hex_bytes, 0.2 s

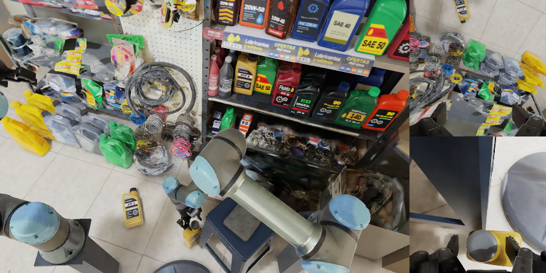R -51 1398 464, 32 91 -27, -65 0 -76, 65. L -578 610 646, 0 87 49, -100 3 -4, 87. Camera 1635, 0 81 59, 100 0 0

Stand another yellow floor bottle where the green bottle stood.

8027FE8087FD7FF807404800800800800800800001
